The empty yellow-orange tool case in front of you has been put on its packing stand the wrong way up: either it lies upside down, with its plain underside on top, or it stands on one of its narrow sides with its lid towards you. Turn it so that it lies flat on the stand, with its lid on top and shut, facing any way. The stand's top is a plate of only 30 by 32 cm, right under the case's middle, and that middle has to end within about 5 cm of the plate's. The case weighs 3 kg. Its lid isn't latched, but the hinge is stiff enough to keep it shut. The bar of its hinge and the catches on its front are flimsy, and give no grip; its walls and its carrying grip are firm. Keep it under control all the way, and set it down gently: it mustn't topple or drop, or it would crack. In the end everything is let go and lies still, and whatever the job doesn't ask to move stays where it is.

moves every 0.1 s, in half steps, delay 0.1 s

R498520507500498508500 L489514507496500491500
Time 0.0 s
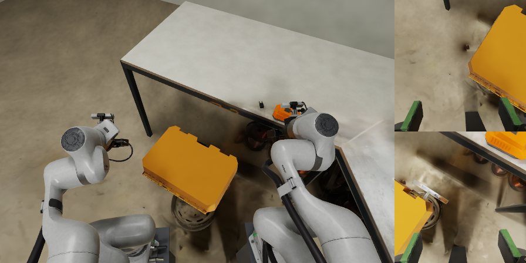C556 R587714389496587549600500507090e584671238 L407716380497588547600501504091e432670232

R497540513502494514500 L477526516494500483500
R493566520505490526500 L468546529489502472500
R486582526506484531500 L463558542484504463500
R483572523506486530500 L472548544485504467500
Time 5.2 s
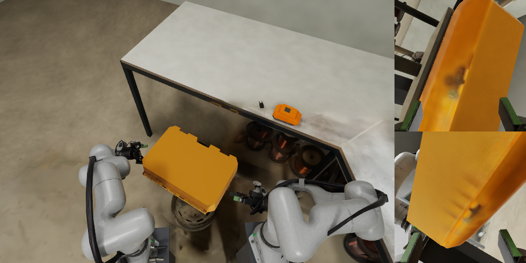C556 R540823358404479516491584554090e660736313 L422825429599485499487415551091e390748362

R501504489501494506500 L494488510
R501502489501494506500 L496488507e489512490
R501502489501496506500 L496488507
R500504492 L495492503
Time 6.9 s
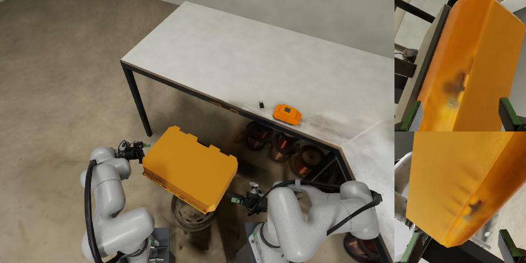C556 R536825356404475513485583553090e659742315 L428825429598479496483416551091e391752361

R430510524501504496500 L565502487515506494500
R444502525501506496500e486518535 L551494489514504497500
R461494525501506496500e491500535 L532486490510502498500
R473488523502506493500 L523478486508500498500
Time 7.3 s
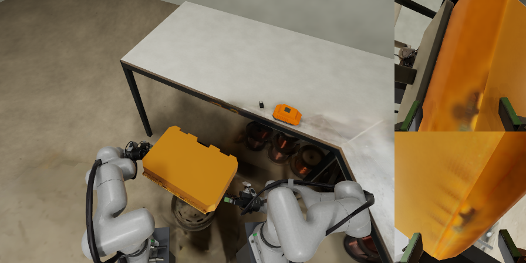C556 R526825357404473512484583553090e657748318 L437826428597476492482414548091e395754362

R482482519503504495500 L513472488503498497500
R488476516505504497500 L512464489503498495500e492446517
R493468512504506501500e501472520 L512456489500500494500e491444515
R496462509505506503500e501470520 L512450491498500492500
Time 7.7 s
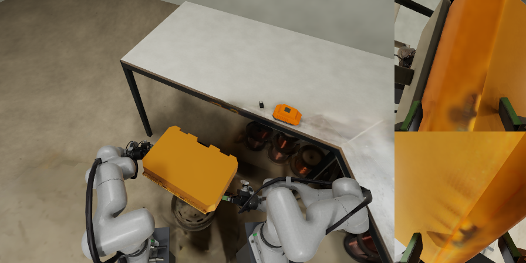C556 R524823359405472512483583554090e656748322 L438824428596474492481414548091e395752363

R498452507504504507500 L510446491494498491500
R500438506505504511500 L511436493491498490500
R501424504504502515500 L508422490487498489500
R501410504503502518500e504458517 L507410486484500488500
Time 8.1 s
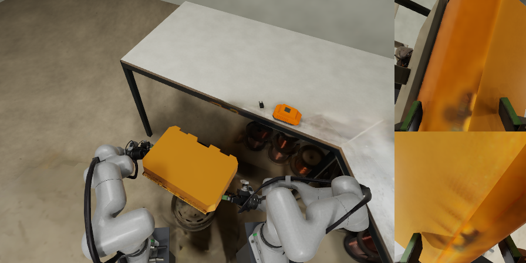C556 R524823360405472512483583554091e656747323 L438823428596474493481415549091e394749363

R501406498501498520500e504452524 L503406472484496488500
R502404491499494519500 L498406459484494488500
R501412481498490517500 L489410435492490486500
R501418471498486515500 L481416412502488483500
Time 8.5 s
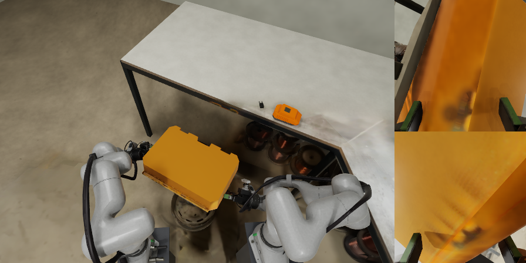C556 R526819360406468511478582553091e656744325 L438819425596473496479418554091e393742365

R496426470499488513500 L483422420504490484500
R495428464499484513500 L481424410510488481500
R496428460499482513500 L479422404513488480500
R498428459499482513500 L479422402515488480500
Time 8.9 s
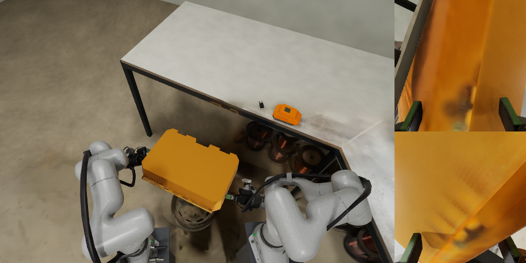C556 R527817358406467507475583549091e655741328 L435817416595469500474418551091e390736365

R499430457501480512500 L479422394517488479500e464428487
R499430457502480514500 L478422390519488479500e463432483
R499428457502480514500 L478422390520486480500
R499428457500478515500 L480422390522484480500
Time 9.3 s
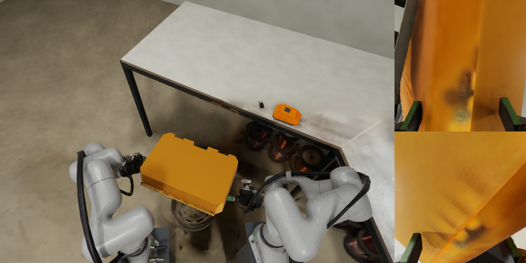C556 R528816354406467500471584546091e655738331 L432815402593464501467416542091e385732363

R502428458500478515500 L482424391522484482500
R502430460500478515500 L483424395522484482500
R502430460500478515500 L485424392521484484500
R501428463498478515500 L484424390521484484500
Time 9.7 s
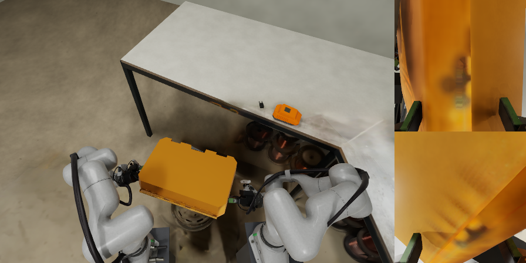C556 R529815350406466492466585541091e654736334 L429813389591459503460414532091e381730360

R500430467498482515500 L488428404517486487500
R500428469496482516500e500474508 L488428406518486489500
R499428471496480516500e500474506 L490430405518486489500
R500422475492482517500 L492428413513486493500e474438480
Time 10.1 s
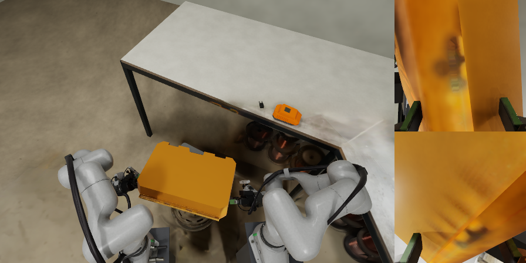C556 R530813346407465486462585536091e653734336 L427811376589455505455413522091e377728358

R499418482489482515500 L493428425509488494500e477436481
R498412492486486516500 L497424449505492495500
R498408500481488515500e505470495 L500422469503496497500
R499398511473492517500e509464487 L505416486500500498500
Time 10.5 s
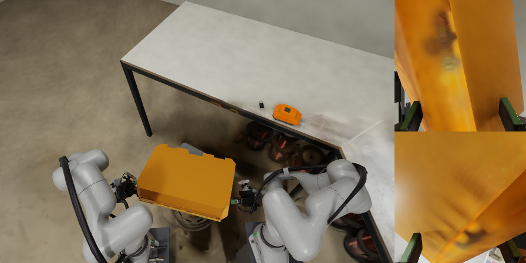C556 R531811345409463482459587528091e653733337 L425807368588453507452414518091e374725356

R501388518469494516500 L510412498500504500500
R502380531463498516500 L512408507496508501500
R502374541456500515500 L514404515494510501500
R505372550454500514500e520446464 L516404523494512501500
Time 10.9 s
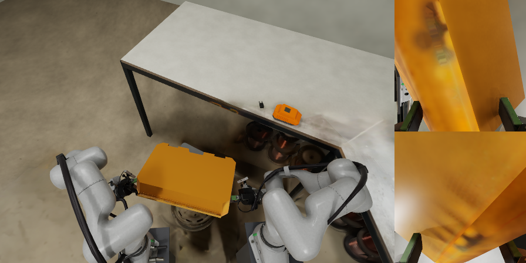C556 R531805347411458484456589512091e653732337 L425801369588453505453414519091e375720356

R505374561450502513500e522446457 L518408528495512503500
R506382571447502512500 L520418538483508506500
R503388578445504510500 L521426548471506509500
R503398582445504510500 L522436562460500512500
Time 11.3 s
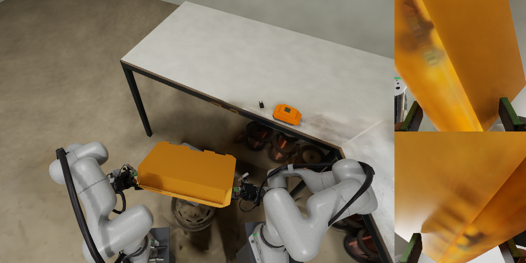C556 R533796354412454492454588491091e655727334 L426792373589454500456414527091e378711357

R497408583446502508500e509452473 L522444569455498516500
R492424564460502506500e510464475 L517458549466496513500
R489434561462502506500 L518466547469494514500e529426493
R488446559464504503500 L518474545471494516500
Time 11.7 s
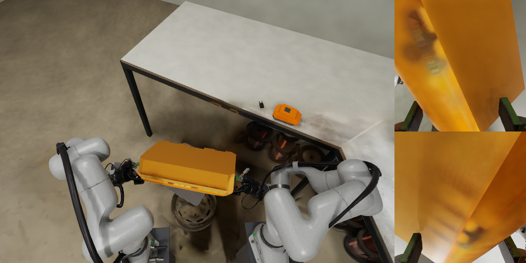C556 R536788364413451502452583472091e656722331 L428786382591458504460419543091e382703358

R486454559465504501500 L518478545469492516500
R484460552471502499500 L516478539475492515500
R481468548473502499500e503478489 L517482535479492514500
R479474540477502498500e503484489 L516486529483492513500
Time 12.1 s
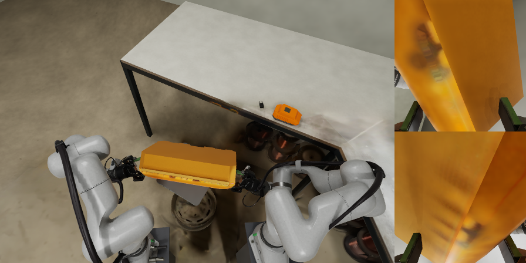C556 R538784370414450509451578461091e656720330 L429784388592463509464424554091e384699357

R477478537479502497500 L515490527485492512500
R476484535478502495500 L515492525485492512500
R474486534480502495500 L512492524485492512500
R473488532480502493500 L512492524485494512500
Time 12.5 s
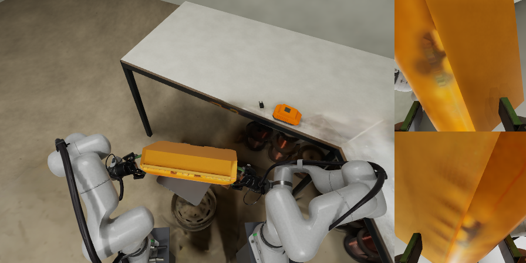C556 R539783374415450513450574456091e657719329 L429783391593466511466427559091e386696357

R470490528482500492500 L511492520488492511500
R468490521485500491500 L510492514492492510500
R464492513489500490500e500488498 L508492508494492510500
R463494509492500492500e500490498 L508492506496492507500
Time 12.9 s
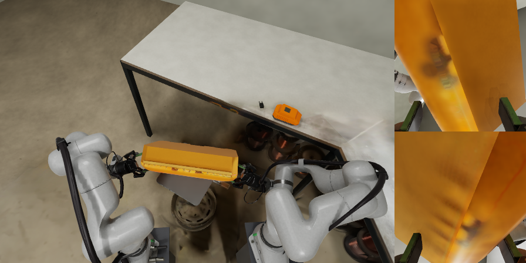C556 R540782377415450516449571452091e657718328 L430783393594468512468429562091e387695357

R463494508492500492500 L508492506496492507500
R462496506494500491500 L508494506496492507500
R462494506494500491500 L509492502498494507500
R462494506494500491500 L508492498499496504500
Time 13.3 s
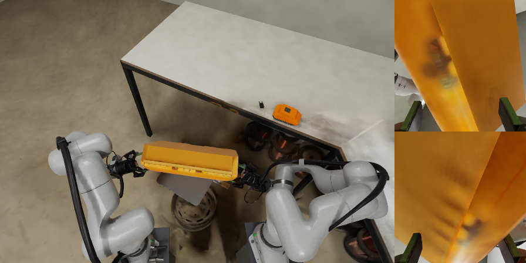C556 R540782377415450516449571452091e657718328 L430783394594470514468429562091e388693357

R462494504494500493500 L505494497
R462494504494498493500 L501500498
R462494506494498493500
R462494506494498493500 L498504500
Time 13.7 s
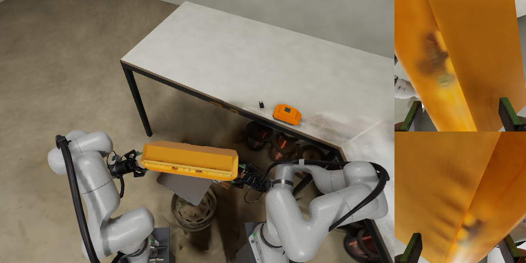C556 R540782377415450517449571452091e657718327 L431782394595472516469429563091e389690357

R462494506494498493500 L498504500
R462494506494498493500 L498504500
R462494504494500493500 L498504500
R462494504494500493500 L498504500
R462494504494500493500 L498504500
R462494506494500493500 L498504500
R462496506494500493500 L498504500
R481492513488500493500 L513496509496500499500
R498490523482498494500 L527488518490500501500
R499480546472498497500 L542476537478500504500
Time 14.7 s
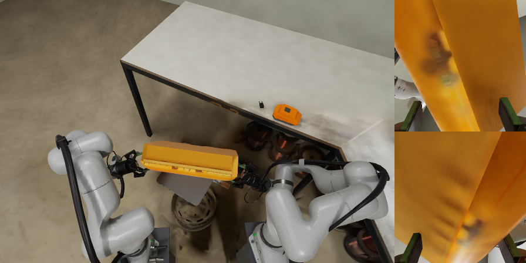C556 R540782377415451517449571450091e657718327 L431782394595472516468429563091e390690357

R500470564465500499500 L553468552467502507500
R491464579459502500500e497462497 L555460562459502509500
R483462585457502501500e496464499 L554454565457502509500
R474466585456500499500 L556460564455502510500
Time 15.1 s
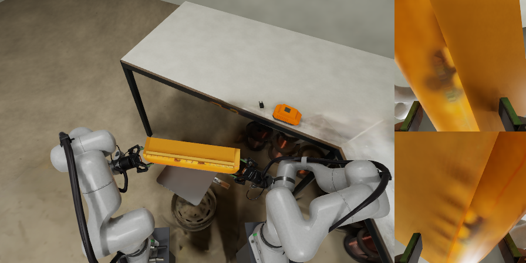C556 R543779386416452524448561440091e657715327 L436780403595475521468437571091e394687357

R468472583456500499500 L561466561453504510500
R466480577456498499500 L560472557455506510500
R467486571456496499500 L559478553454508508500
R466492560458494498500e491478515 L557482545458508507500
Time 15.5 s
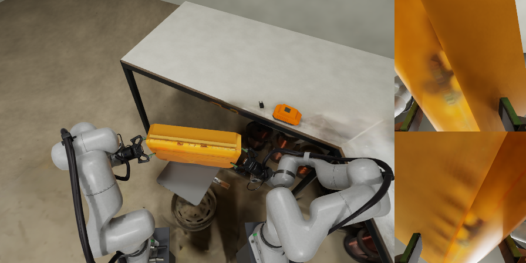C556 R545775400418454535444545430091e656712327 L438776416595484527468452582091e399680355

R466496552462492497500e491480515 L556486539460510506500
R465500540468492496500 L555488527468512504500
R462502528472492497500 L554490517472512503500
R461502516478492495500 L551490505480512501500
